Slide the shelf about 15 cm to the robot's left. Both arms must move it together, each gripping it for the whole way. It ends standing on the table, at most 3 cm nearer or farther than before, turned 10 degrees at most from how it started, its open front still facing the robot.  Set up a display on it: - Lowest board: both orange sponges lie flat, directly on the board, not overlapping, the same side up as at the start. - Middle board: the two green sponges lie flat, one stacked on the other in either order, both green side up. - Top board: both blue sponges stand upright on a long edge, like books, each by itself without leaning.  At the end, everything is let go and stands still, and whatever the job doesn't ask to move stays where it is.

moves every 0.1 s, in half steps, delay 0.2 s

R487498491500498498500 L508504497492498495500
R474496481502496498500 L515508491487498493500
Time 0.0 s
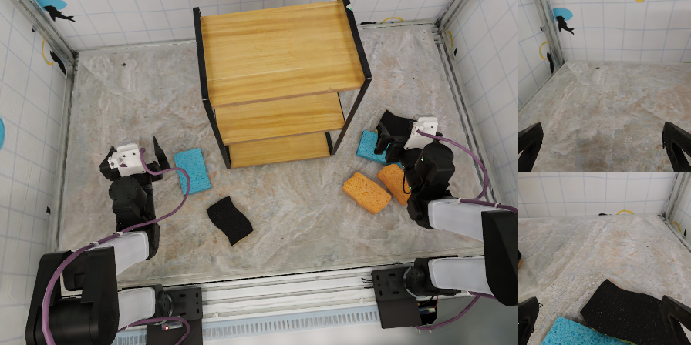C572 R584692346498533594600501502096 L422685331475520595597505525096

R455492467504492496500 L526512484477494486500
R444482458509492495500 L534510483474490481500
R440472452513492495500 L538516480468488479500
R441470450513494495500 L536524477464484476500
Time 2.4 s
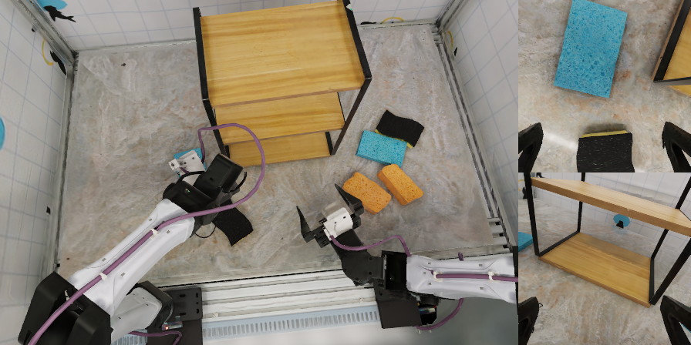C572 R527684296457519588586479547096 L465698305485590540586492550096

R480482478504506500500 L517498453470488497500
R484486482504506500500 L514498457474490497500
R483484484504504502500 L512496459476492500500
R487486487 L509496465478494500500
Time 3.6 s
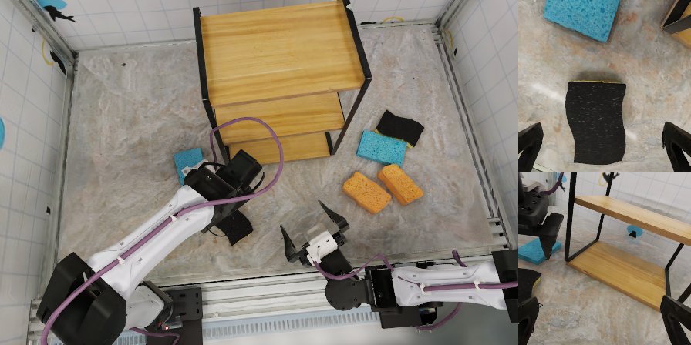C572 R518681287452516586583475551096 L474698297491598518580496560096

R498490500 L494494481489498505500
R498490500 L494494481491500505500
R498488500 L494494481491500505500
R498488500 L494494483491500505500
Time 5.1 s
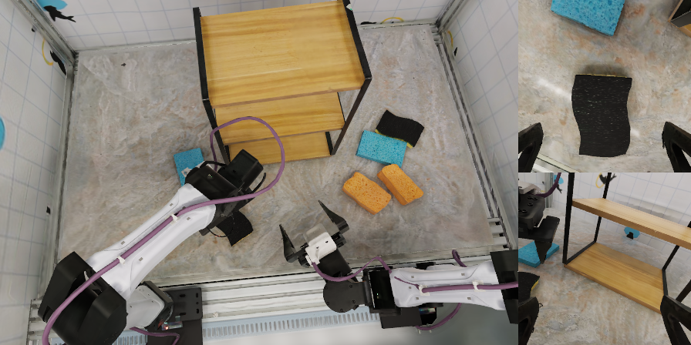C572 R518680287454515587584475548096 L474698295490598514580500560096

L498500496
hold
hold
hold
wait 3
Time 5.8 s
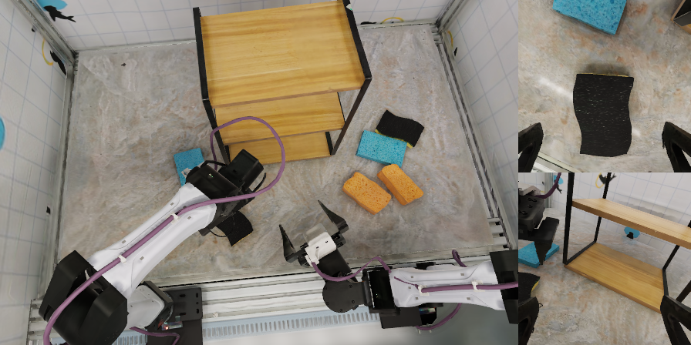C572 R518680287454515588584476548096 L474698294489599513580501560096

hold
hold
L500522496
L501542492502502500500
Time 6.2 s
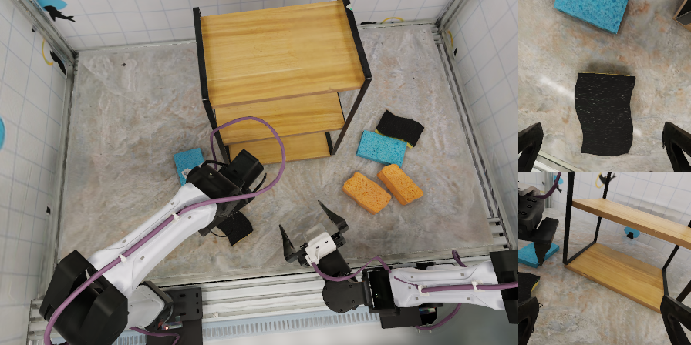C572 R518680287454515588584476548096 L474698294489599512580501561096

L503564490
L503578488
L504574500
L505568511507500495500
L506558517509500493500
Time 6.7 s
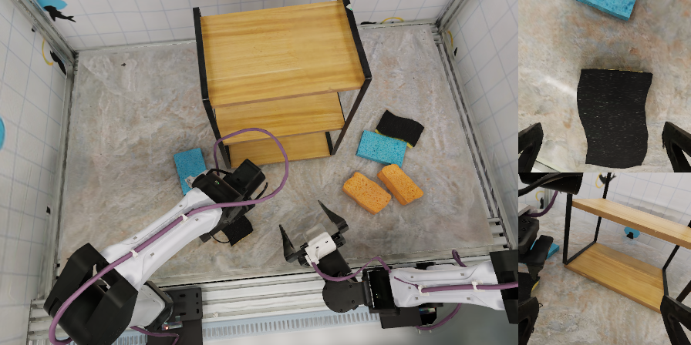C572 R518680287454515588584476548096 L473705291487599510580505559096

L504552517507500495500
L503542514507500495500
L501538512507502495500
L499534508506500497500
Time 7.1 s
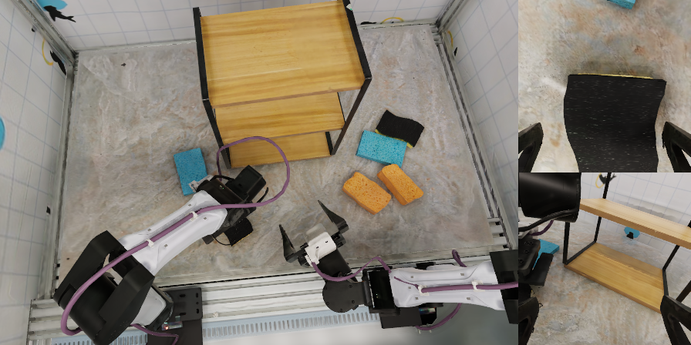C572 R518680287454515588584476548096 L474713291487599510580504559096

L497530506
L497528506
L495526506
L494522503502502498460
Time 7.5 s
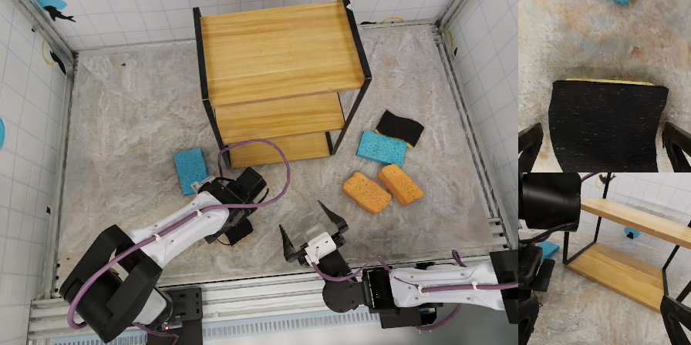C572 R518680287454515588584476548096 L475716292488599512580503559096

L492520503502502498460
L490520499502500498475
L490520499502500500494
L490502497500500500495
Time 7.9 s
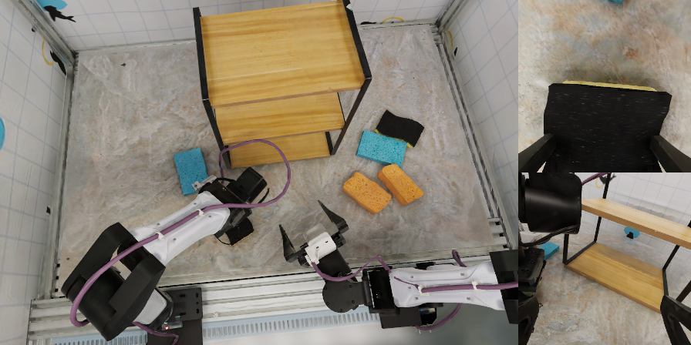C572 R518680287454515588584476548096 L475717293489599513580501559058

L488486497500500500495
L488468499500500500505
L488452497
L492430501
L494418503
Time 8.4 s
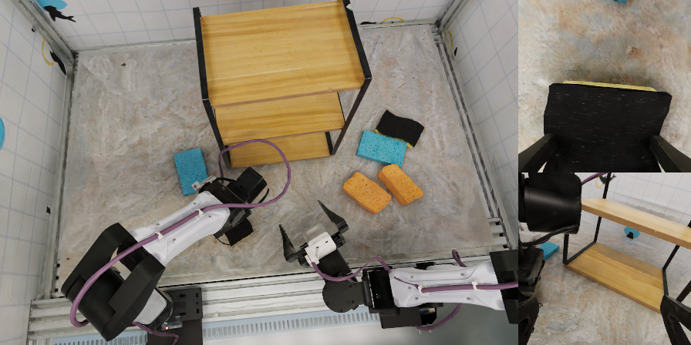C572 R518680287454515588584476548096 L475716292488599511580503559057

L505416507504500496500
L515420510504500496500
L533426515509502495500
L548428519511500491500
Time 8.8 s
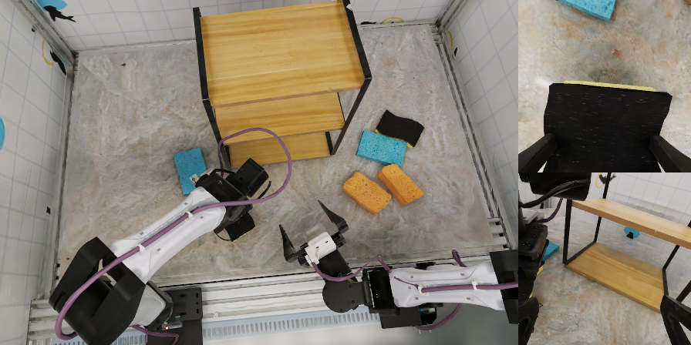C572 R518680287454515588584476548096 L477705294490599514580500559057

L558436522511500491500
L562446526511498491500
L546466523509498495500
L542476520507498495500
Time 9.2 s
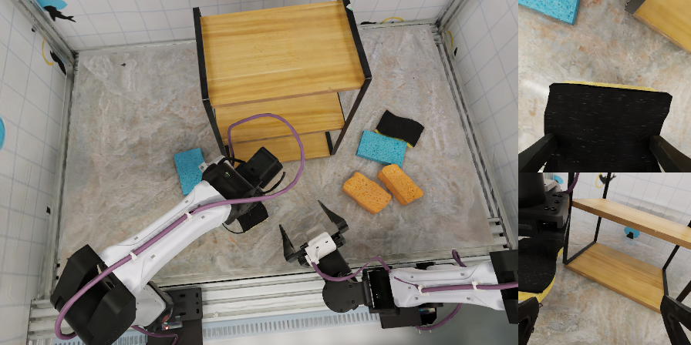C572 R518680287454515588584476548096 L486693298497598520581491558057

L538478522508496497500
L542476526509496495500
L534480521509498495500
L524486518508498497500
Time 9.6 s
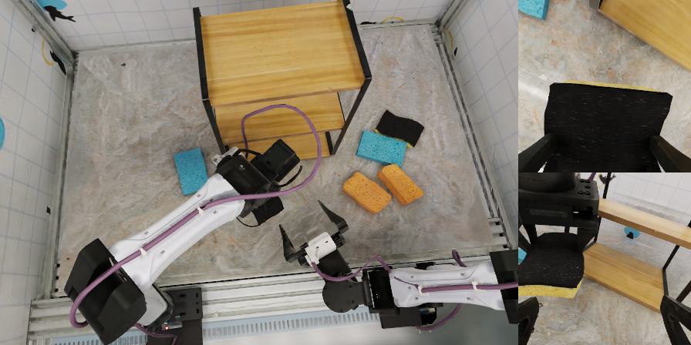C572 R518680287454515588584476548096 L494689302500597523580486558057

L518488518508498499500
L520488518508498499500
L518490520508498499500
L514490517508498499500
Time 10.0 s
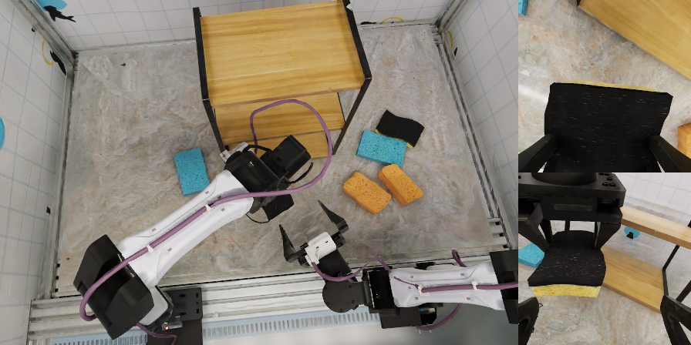C572 R518680287454515588584476548096 L499686303503597525580483558057

L512492517508498501500
L512490517508498499500
L512490519510498499500
L506492517508498501500
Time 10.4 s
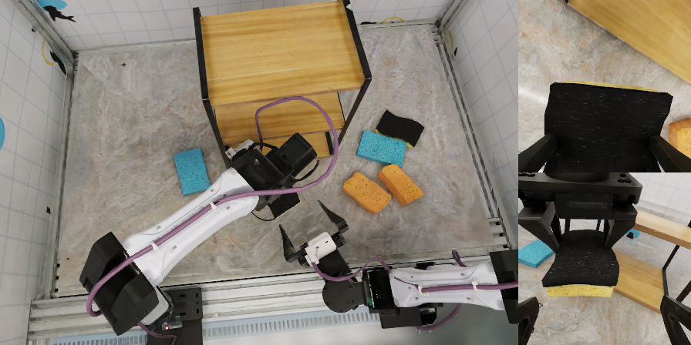C572 R518680287454515588584476548096 L502685304505597526579481558057

L502496516508498501500
L501498514508498503500
L499498514508498503500
L499498514508498503500
